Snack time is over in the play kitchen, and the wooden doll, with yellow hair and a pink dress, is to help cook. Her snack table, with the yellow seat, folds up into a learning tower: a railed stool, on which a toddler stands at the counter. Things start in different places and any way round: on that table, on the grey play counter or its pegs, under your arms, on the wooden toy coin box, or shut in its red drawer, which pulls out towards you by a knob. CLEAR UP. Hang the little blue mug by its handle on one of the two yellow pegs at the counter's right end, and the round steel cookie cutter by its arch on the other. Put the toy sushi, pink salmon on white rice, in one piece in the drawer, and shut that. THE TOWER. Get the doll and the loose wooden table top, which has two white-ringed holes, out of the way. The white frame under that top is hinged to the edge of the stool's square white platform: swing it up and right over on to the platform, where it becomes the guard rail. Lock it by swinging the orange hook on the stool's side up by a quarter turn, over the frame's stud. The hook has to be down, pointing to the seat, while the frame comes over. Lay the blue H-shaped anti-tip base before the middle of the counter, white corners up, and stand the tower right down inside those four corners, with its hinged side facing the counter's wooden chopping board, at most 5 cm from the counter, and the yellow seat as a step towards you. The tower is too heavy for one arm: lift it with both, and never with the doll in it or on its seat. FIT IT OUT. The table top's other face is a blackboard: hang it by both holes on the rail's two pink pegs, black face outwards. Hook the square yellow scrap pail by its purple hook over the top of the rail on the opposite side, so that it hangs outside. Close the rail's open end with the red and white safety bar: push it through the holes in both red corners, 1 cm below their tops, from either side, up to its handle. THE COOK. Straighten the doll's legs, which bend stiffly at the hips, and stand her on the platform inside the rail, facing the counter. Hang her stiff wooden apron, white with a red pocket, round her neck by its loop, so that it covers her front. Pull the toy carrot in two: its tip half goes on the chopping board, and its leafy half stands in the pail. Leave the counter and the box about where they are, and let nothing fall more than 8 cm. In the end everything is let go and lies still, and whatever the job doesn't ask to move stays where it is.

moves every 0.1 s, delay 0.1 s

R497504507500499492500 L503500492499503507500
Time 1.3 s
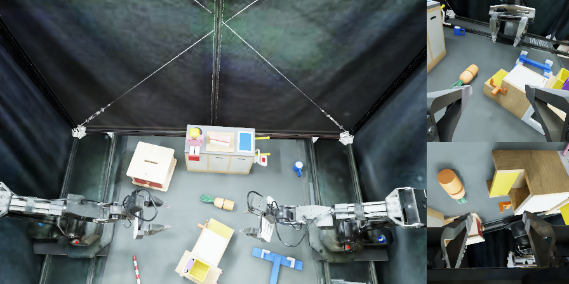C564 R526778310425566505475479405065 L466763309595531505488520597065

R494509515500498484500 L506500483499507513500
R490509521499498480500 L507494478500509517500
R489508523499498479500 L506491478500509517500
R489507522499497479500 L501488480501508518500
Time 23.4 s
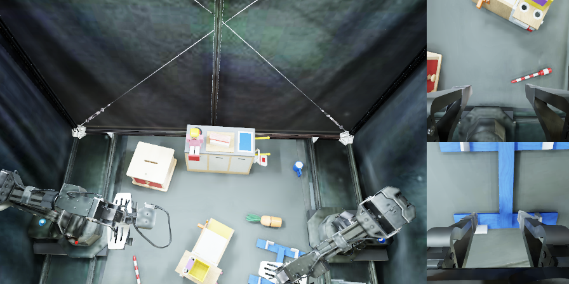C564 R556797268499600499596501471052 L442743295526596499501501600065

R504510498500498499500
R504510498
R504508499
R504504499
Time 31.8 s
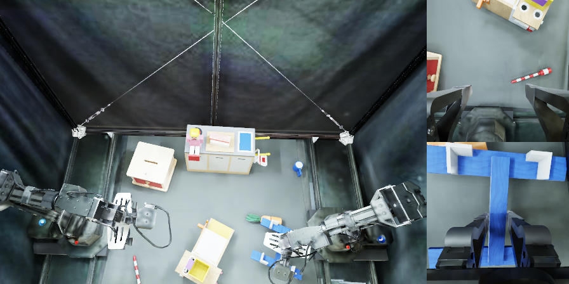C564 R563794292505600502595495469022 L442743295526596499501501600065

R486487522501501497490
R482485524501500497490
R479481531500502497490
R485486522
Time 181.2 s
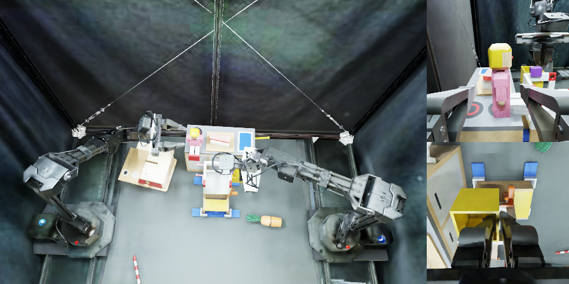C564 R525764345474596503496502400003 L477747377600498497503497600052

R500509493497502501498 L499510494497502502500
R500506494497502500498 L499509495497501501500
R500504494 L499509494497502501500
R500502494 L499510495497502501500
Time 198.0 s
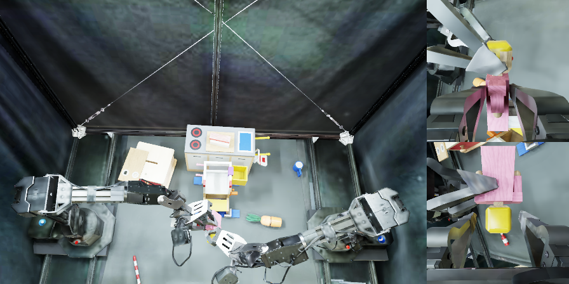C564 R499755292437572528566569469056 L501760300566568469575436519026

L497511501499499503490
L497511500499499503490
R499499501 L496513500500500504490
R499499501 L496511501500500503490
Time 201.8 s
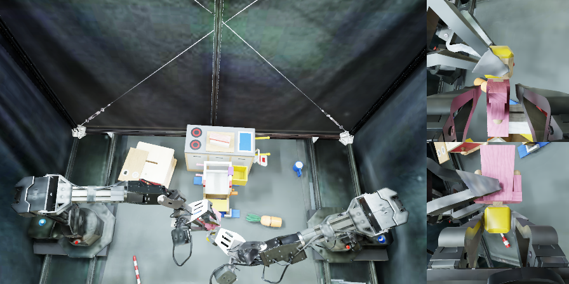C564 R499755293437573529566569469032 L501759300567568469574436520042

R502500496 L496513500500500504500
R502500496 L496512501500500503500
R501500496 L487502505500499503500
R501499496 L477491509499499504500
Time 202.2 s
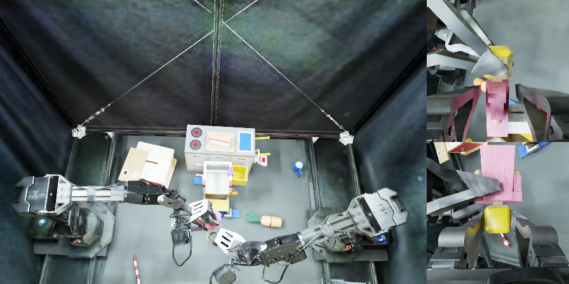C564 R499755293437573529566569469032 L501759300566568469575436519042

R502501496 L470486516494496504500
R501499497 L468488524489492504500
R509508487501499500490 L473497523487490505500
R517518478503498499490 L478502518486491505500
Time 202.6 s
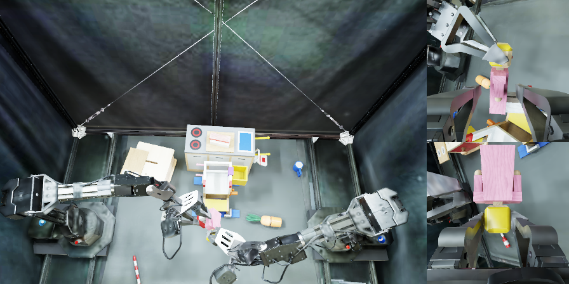C564 R499755293437572529565569469032 L493750304568565466574438527042

R525525471504496498490 L482507514486491505500
R520519477503496499490 L486510510490493505500
R521516482507493498490 L485509512487492505523
R524516484512491498490 L481507514483490506523
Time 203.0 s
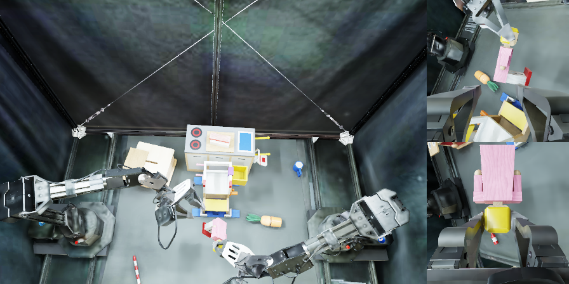C564 R504762286437572530567570475032 L489748308570561464571443540047

R523513488516488497490 L480505516480488506513
R519509491517486496490 L480503514479487506500
R513503499517487496490 L481503507478488506500
R510500502518487496490 L483501503478488505500
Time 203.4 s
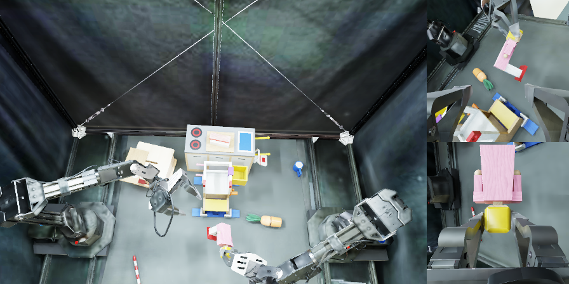C564 R510766283435568533571570497032 L484744313574554461566455560064

R509499502518487496490 L485501498478488505500
R509499500518487496490 L486501495478487505500
R509499501519487496490 L487501491478488505500
R509498500519487496490 L488500488478488505500
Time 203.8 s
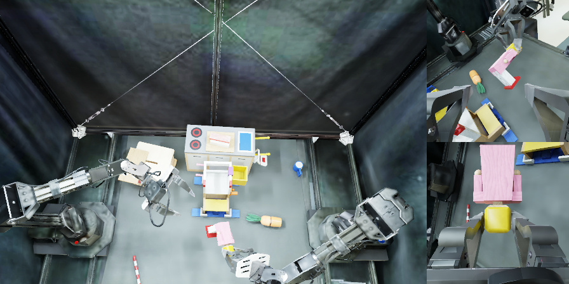C564 R512765283432563537573565523032 L480739311579545459556473578064

R508498501519487496490 L493502486478488506500
R508498501519487496490 L497502483478488505500
R508498500519488496490 L510512480485493505500
R508498500519488496490 L523522479491496505500
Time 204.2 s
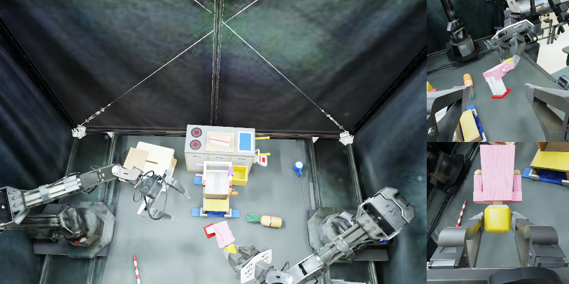C564 R513764284429559539570555545032 L479734308584537461545492589064

R506499499513492497490 L519526486495498505500
R507499499513492497490 L509521493496499505500
R507498499516490497490 L502517500498499505500
R507497498519488497490 L500517500498500505500
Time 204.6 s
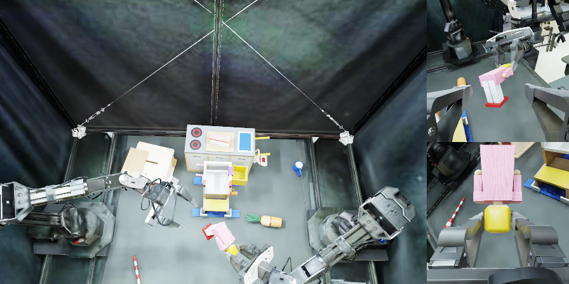C564 R514763284426554541566544561032 L485736302585535461542498591064

R507497498520488497490 L500517501499500504500
R506495499521488497490 L499517500499500504500
R505493500521488497490 L499517501499500505500
R497487506520488496490 L499517501499500505500
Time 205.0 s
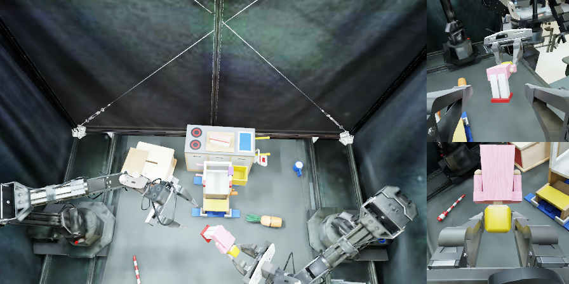C564 R515760283422547541556524579032 L485736302586534462542498591064

R491482512519489496490 L499518500499501505500
R492487512513494498490 L499517500499500505500
R491487515508498500490 L499516500498500505500
R491486513505498500490 L499516500499500504500
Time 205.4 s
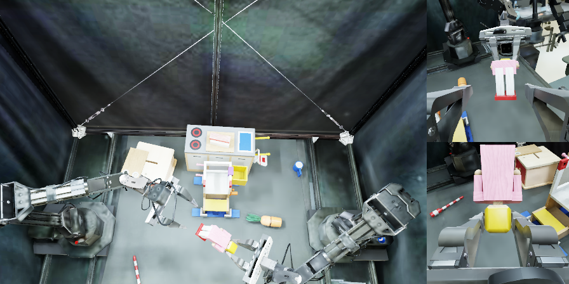C564 R512756286419542540547506588032 L485736302586535461542498591064

R491485513504498500490 L499516500499500504500
R492487512 L499516501498500505500
R493489509 L499517500499501505500
R495491507502500501490 L498517500499501505500
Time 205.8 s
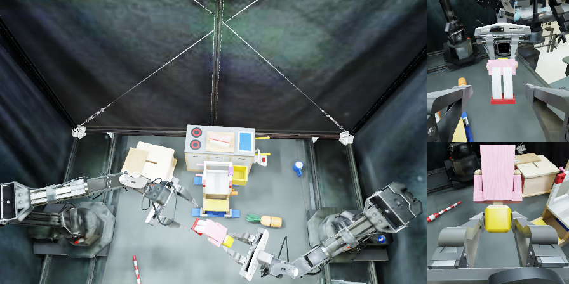C564 R509752290418541540545503589032 L485736302586534461542498591064

R496493506 L499516501499500505500
R496493507502500500490 L499516501499500505500
R496493506503499500490 L499517501499500504500
R496493507 L500515501498500504500
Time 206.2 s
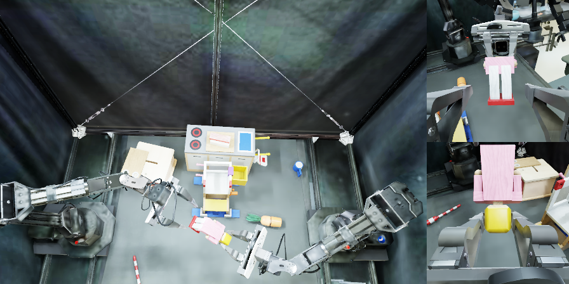C564 R508750291418540540545502590032 L485736302585535461542498591064

R497495505 L499516501499500505500
R499496503 L499517501499500505500
R500497501 L500516502499500504500
R500497501 L499515501499500504500
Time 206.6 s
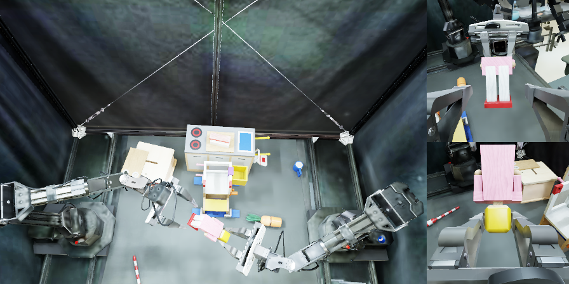C564 R507748293418540540544502590032 L485736302585535461542498591064

R500497501 L499516501499500505500
R500498501 L499516501499500505500
R500498501 L499516501499500504500
L499515501498500504500
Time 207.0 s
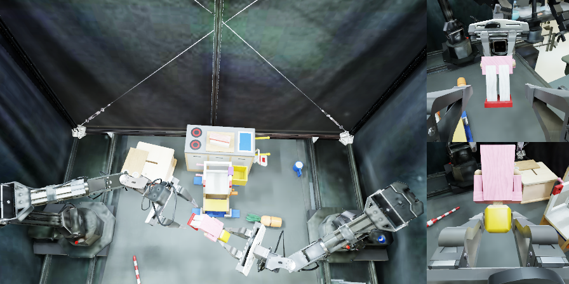C564 R507748293417540540544502590032 L485736302585535461542498591064

L499516501498500505500
L499517501499500505500
L499516502499499505500
L499516501499500505500
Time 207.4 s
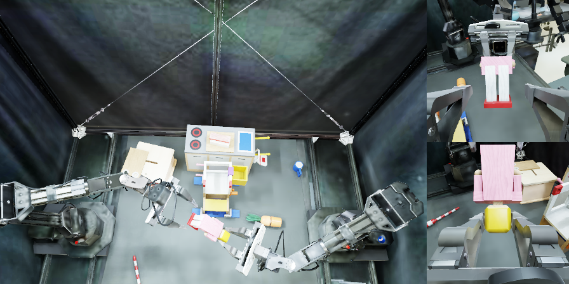C564 R507748293417540540544501590032 L485736302585535461542498591064

L499516501499500504500
L499516501499500504500
L499516501499500504500
L499516501499500505500
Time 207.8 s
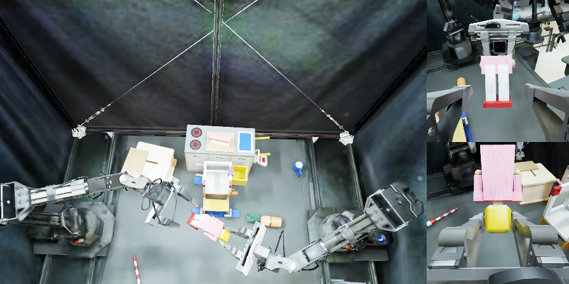C564 R507748293418539541545501590032 L485736302585535461542498591064

L499516501499500505500
L504521499499500506500
L508524496498500507500
L509524496498500507500
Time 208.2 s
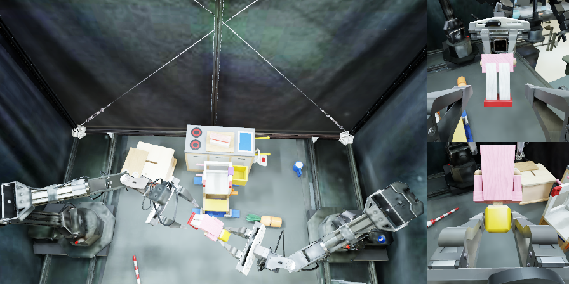C564 R507748293418539541545501590032 L486737302585536461542499591064

L507519496499501506500
L506517498499501505500
L505518498499500505500
L506518497499500505500
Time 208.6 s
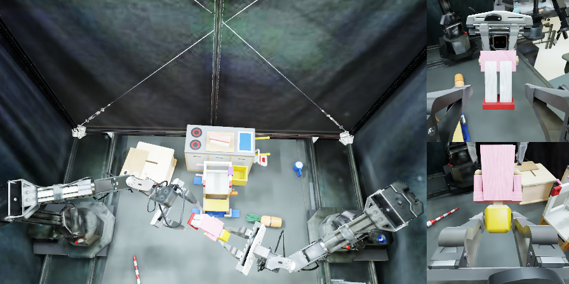C564 R507748293418539541545501590032 L488740301584538461542500591064

L506518496499501505500
L506518496499501506500
L505517497499500505500
L502515498499500505500
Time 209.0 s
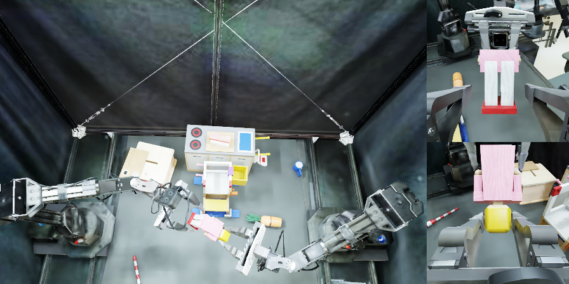C564 R507748293418539541545501590032 L490742301583539461542501591064

L501514499499500504500
L500514499499501504500
L499514499499501504500
L499512499499501504500
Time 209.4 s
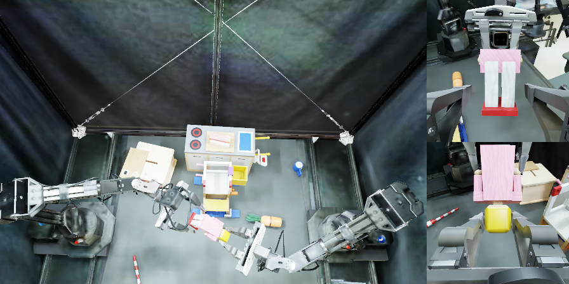C564 R507748293417539541544501590032 L491743300583540461542502591064

L499513500500500504500
L500512500500500503500
L499513499499500504500
L499512499499501503500
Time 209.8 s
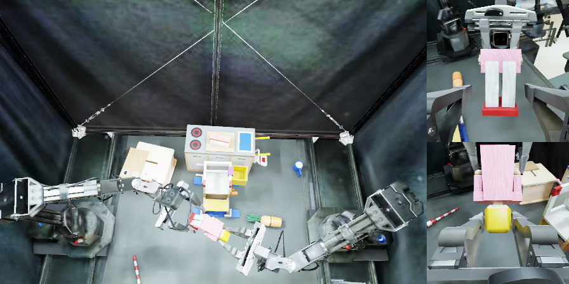C564 R507748293417539541544501590032 L491743300583540461542502591064

L499513499500501504500
L499512499500501504500
L499513499500500504500
L499514499499500504500
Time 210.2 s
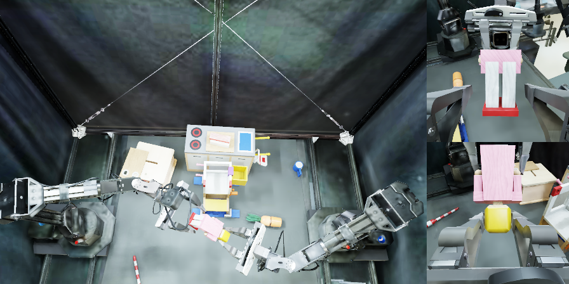C564 R507748293417539541544501590032 L491742300583540461542502591064

L499514499499501504500
L499512499499501503500
L499513499499500504500
L499513500499500504500
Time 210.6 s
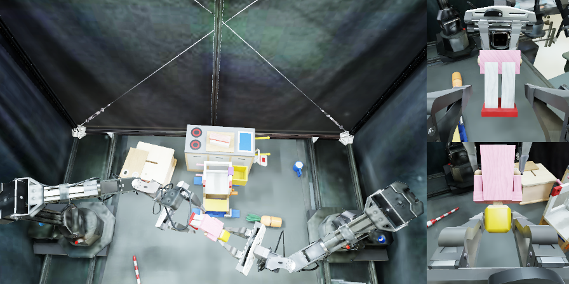C564 R507748293417539541544501590032 L491742300583540461542502591064

L499513500500500504500
L499514499499500504460
L499513500499500504460
L499512499499501503460
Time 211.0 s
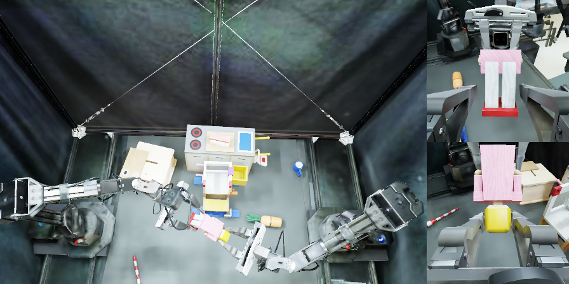C564 R507748293417539541544501590032 L491742300583540461542502591051

L499513500499501503467
L499513500499500504468
L499512501499500504468
L499513500499500504490
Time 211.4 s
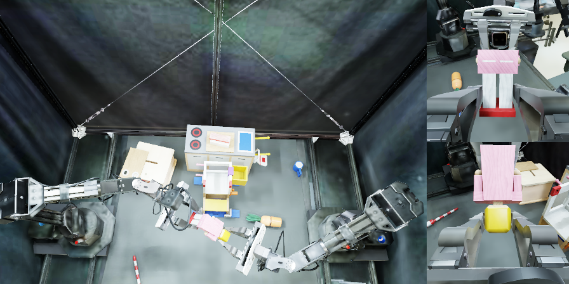C564 R507748293418539541545501589032 L491742300583540460542502591034

L499513501499500503490
L499513500499500503490
L499513500499500504490
L499513500499500504490
L499513500499500504490
L499513501499500504490
L499513501499500503490
L499513501499500503490
L499513501499500504490
L499513500499500504490
L499513500499500504490
L499513500499500504490
L499513502500500503490
L499513501499500504490
R504496499496500492490 L497512502503500511490
R507491498493500485490 L495511503506500518490
R509486497490500482490 L494508504509500522490
R509486497489500480490 L494508506510500524490
R509486497489500479490 L494507505510500524490
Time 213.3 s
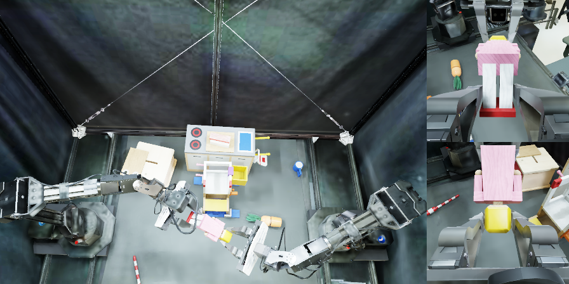C564 R508745292425556536544500590032 L490742300574556463543502590034

R508485498489500479490 L494508505511500524490
R507485497488500479490 L495507505511500524490
R506485497488500479490 L495508505511500525490
R505491498492500486490 L496509504507500517490
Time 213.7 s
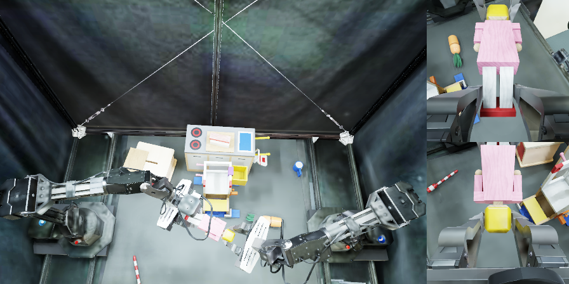C564 R511739291442577528543500590032 L488741301557577471543502590034

R503492499493500488490 L496508503506500515490
R503490499493500488490 L497508503506500516490
R503489499493500487490 L497507503507500516490
R503493499495499491490 L498509503505499512490
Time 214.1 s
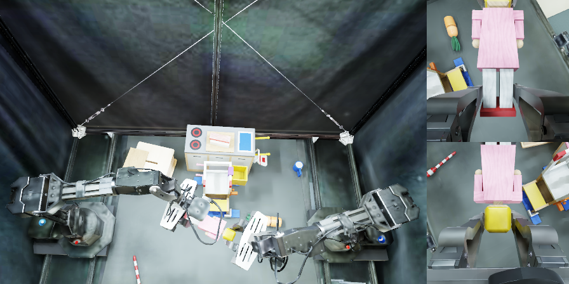C564 R511736291455587521544500590032 L487740302543587477544503590034

R502493499495499492490 L498508503505499511490
R502492499494499491490 L497509502505499512490
R502491499494500490490 L498508502506500513490
R502490500494500490490 L498507503506500513490
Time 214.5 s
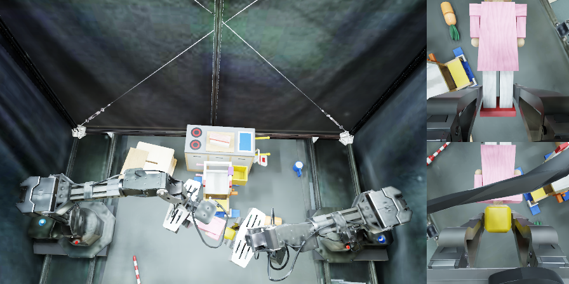C564 R511734291464592517543500590032 L487739302535592481543502590034

R502493499496499493490 L498507502504499510490
R502495500497500496490 L499508502502499506490
R503498499 L499510502501499504490
R502498500 L499510502501499504490
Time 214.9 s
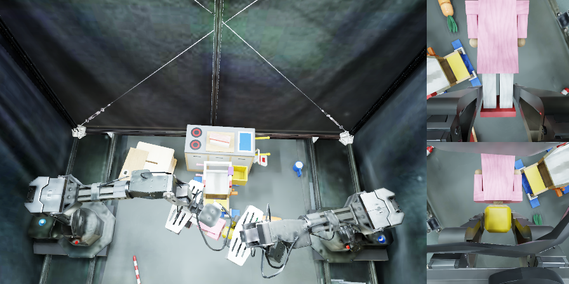C564 R511732291472595513543500590032 L486738302527595484544503590034

R502499500 L499510503501499504490
R502498500 L499510503501498504490
R503499500 L500510502501499503490
R503499500 L499510502501499503490
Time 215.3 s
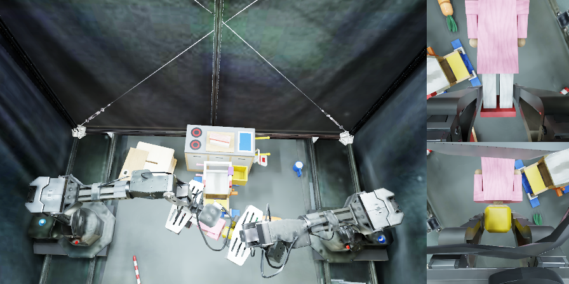C564 R511732291472595513543500590032 L486738302526595484544503590034

R503499500 L500510503501498503490
R503499500 L500510503501499503490
R503499500 L500509503501499503490
R502498500 L500509502501499503490
R502499500 L500509503501498503490
R502499499 L499509502501499503490
R502499499 L499508502
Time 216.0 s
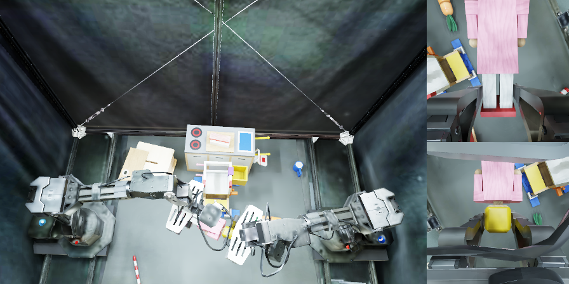C564 R511732291472595513543500590032 L486739302526595484544503590034

R501498499 L499510502501499503490
R501498500 L499509502
R502498500 L499509503501499503490
L499509503501499503490
L499509502501499503490
L499509502501499503490
R501498500 L499509503501499503490
L499509503501499503530
L498509503501499503530
L499509503501499503525
R500498500 L499509503501499503507
L499509503501499503500
